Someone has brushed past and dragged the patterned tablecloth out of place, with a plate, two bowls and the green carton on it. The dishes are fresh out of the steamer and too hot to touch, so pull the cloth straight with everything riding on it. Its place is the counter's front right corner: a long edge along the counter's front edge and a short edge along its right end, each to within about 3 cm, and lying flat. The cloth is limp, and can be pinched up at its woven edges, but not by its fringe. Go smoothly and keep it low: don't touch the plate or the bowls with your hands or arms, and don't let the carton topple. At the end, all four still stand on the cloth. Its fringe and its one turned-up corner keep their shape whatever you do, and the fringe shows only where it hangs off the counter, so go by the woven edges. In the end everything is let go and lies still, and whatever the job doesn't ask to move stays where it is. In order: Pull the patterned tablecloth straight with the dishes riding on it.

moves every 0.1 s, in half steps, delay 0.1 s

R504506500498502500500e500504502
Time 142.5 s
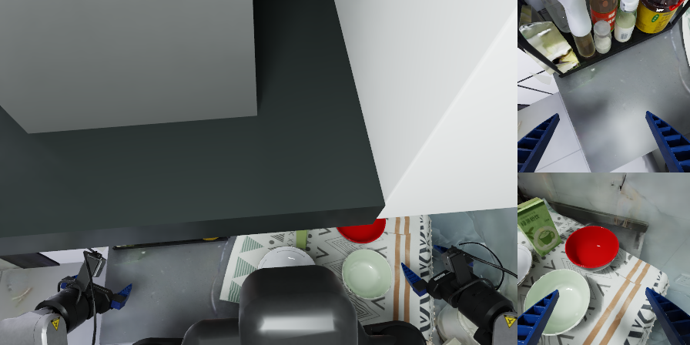C563 R601761324464558573589500545102e601717212 L396765310519583553595500467102e399726213

R512522503494506501500e501514510
R521544508488510503500e504528522
R533564511482514504500e505540535
R539578516477520506500e506550547
R540588520473524508500e505556557
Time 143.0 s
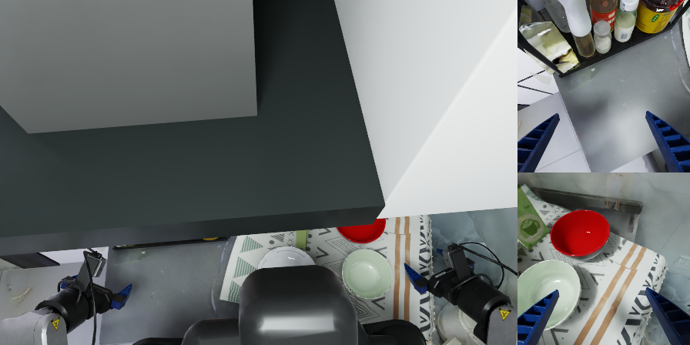C563 R607772325470566568593505536102e602723218 L396765310519583553595500467102e399726213

R538596522469526507500e504556567
R538596524467530505500e501554572
R532592523467530505500e499550576
R528584523470530503500e497546578
R524574520470530501500e493538574
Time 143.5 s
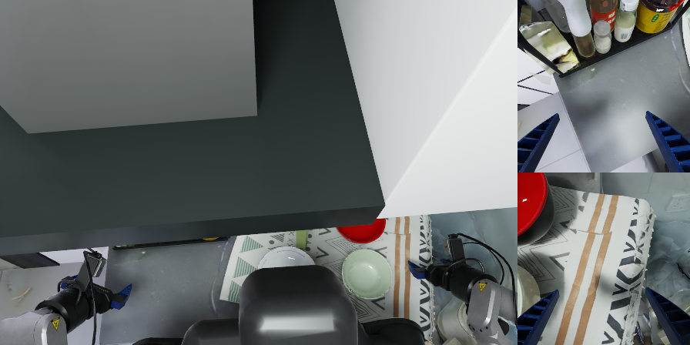C563 R619796329484584552599515506102e602736234 L396765310519583553595500467102e399726213

R516560520474528500500e494530570
R512546519480522498500e493522558
R507532513484516499500e494516546
R503518508490510499500e495508528
R497508506e499504512
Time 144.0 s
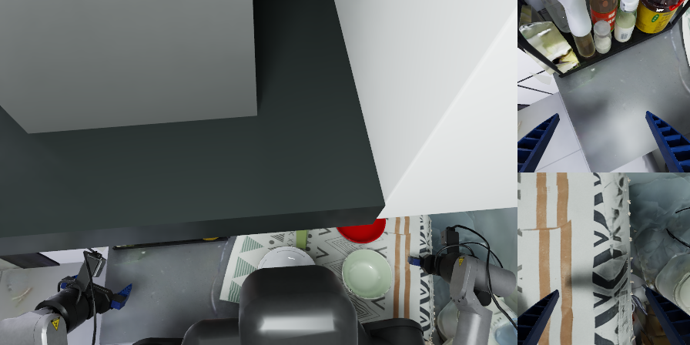C563 R624809332495593536598512482102e601742248 L396765310519583553595500467102e399726213

R498504500
hold
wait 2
L504506500e502504502
L516524503496502498500e503514508
L533548509495504493500e506526517
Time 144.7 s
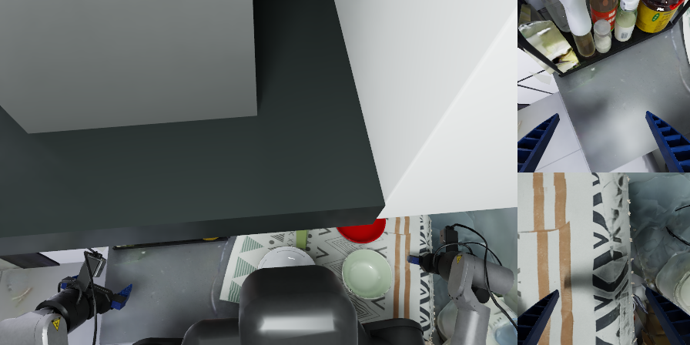C563 R624809332495593536598512481102e600743249 L397767310519583553594499467102e400727214

L553566513493508491500e512538525
L575580517489512489500e515548534
L597590519487516489500e518554542
L615592521489520489500e524556546
L633588520489526489500e527556551
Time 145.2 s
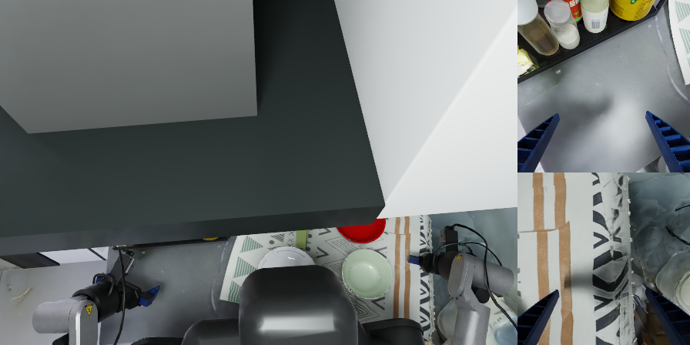C563 R624810332495593536597512481102e600743249 L414786314529585543591489459102e403737221

L643578517491530493500e531554557
L649566514492534495500e533550557
L648554510494534495500e533544557
L638542507498534500500e533538553
L622532501500530502500e532530547
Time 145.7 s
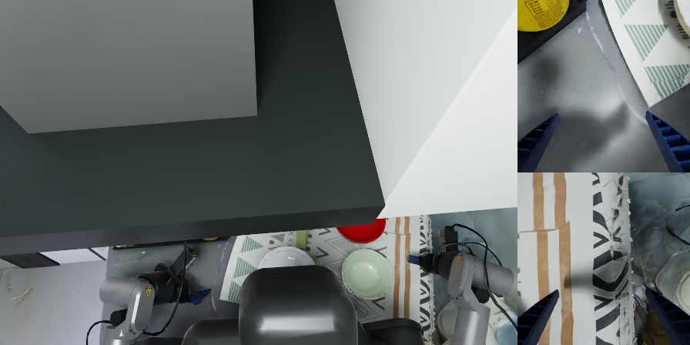C563 R624810332495593536597512481102e600743249 L449804317542587527576483437102e411749234

L603522497500526500500e526524541
L577514495500520500500e519516532
L546506498502514502500e512510519
L518502500e505504509
L504500500
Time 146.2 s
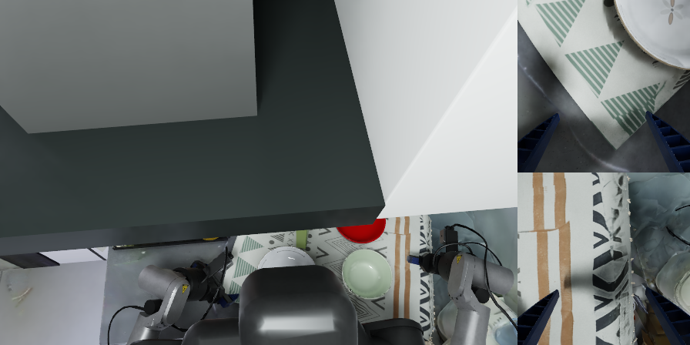C563 R624810332495593536597512481102e600743249 L469808317545587519564484425102e416754242

hold
hold
hold
R500500500500500500460 L502502500500500500460
R502502500500500500460 L500504500500500500460
R502504500500500500460e521480490 L500506500500500500460e469484509
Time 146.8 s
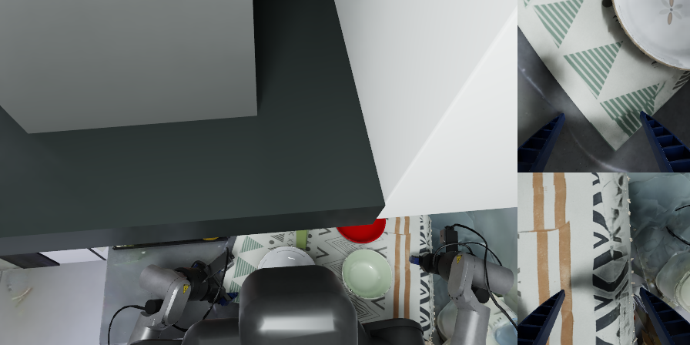C563 R624810332495593535597512481079e601742249 L469809317545587519563484424080e416754243

R502502500500500500470e527474488 L500506500500500500469e459480512
R507504493498498498482 L498508498498502500482
R504504496500500500493 L502506498498500500493
R504504500 L500506500e475484510
R504502500e521478494 L500506500e469480511
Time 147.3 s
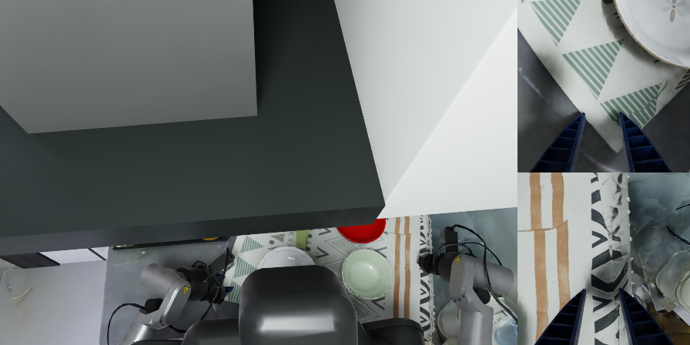C563 R624811332495593536597512481039e604739248 L469810317545587519563484424040e411752244

R502502500e525474492 L498508498
R507504495 L500506498
R502504496 L500506500
R502502500 L500506500e481486508
R502504500 L500506500e477484510
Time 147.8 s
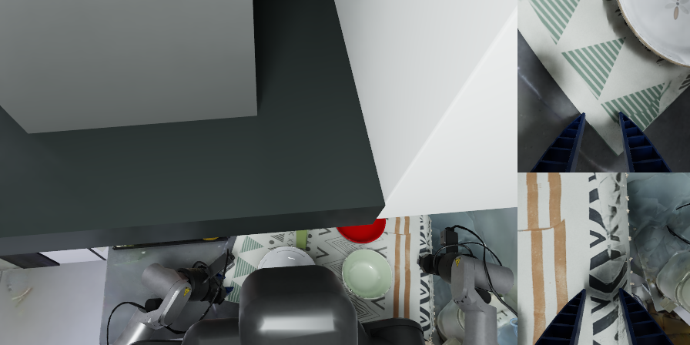C563 R624811332495593536597513481039e607736247 L469811317545587519563484424039e408749246

R500500500 L500500500
R500500500
hold
hold
R500500500500500500461 L500502500500500500461
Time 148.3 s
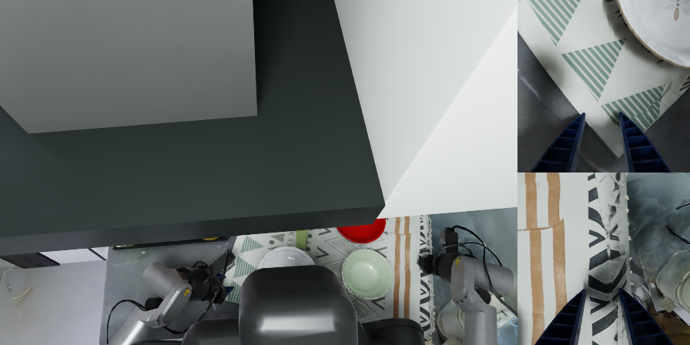C563 R624812332495593536597512481039e607736247 L469812317545587519563484424039e405748248

R500500500500500500461 L500502500500500500461
R500500500500500500476 L498502500500500500476
R504500500500500500491 L500500500500500500483
R502500500500500500491 L500500500500500500484
R502500500500500500491 L500500500500500500484
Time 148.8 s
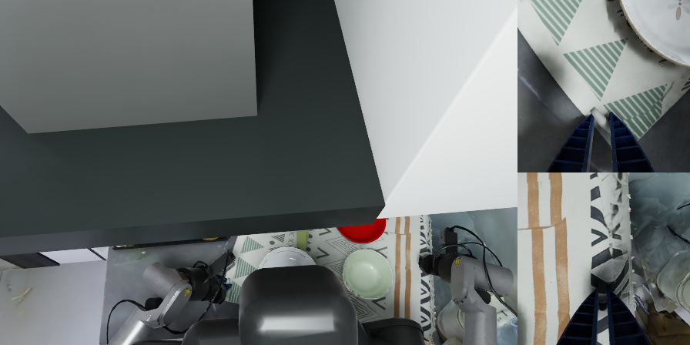C563 R624812332495593536597513481009e607736247 L469812317545587519563484424018e405748247

R500496504 L499498494
R497494508500496500491 L495496487500496500490
R493492515500494500491 L494496479500492500490
R486492519500492500491 L490496473500492500490
R484494521500490500491e519482514 L489496471500492500490e483482468
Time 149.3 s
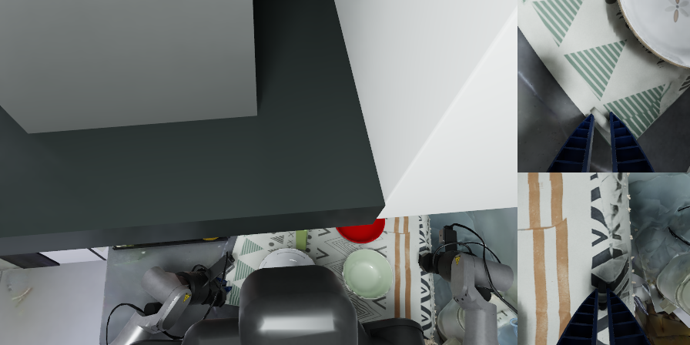C563 R623811333494593535598512483009e607736249 L469811314545587520565483426017e405747244

R484494521500490500491e521480514 L487498471500492502490e483480468
R489496513500494500491 L490500479
R489498513500494500491 L492502477500494502490
R484500519500492500491 L492502473500490500490
R482498522502490500491 L491504469498490500490
